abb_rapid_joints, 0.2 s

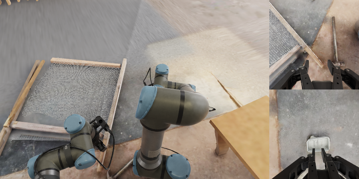R joints 58 -82 122 -130 -92 -123, 455 -389 80, 0 0 -100, 100 0 0, 23. L joints -92 -55 -138 -71 78 67, 259 50 192, 9 -25 -96, -94 -35 0, 60. Camera -186 41 1107, 60 -24 -76, -37 -93 0
T_ROB_R: MoveAbsJ [57.6,-82.0,121.9,-129.8,-91.7,-122.5], vmax, fine, tool0;
T_ROB_R: g_MoveTo 22.6;
T_ROB_L: MoveAbsJ [-91.6,-54.9,-138.0,-70.9,77.7,67.3], vmax, fine, tool0;
T_ROB_L: g_MoveTo 59.6;

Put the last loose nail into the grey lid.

T_ROB_R: MoveAbsJ [57.7,-87.3,116.6,-119.2,-91.8,-122.4], vmax, fine, tool0;
T_ROB_R: g_MoveTo 64.0;
T_ROB_L: g_MoveTo 60.1;
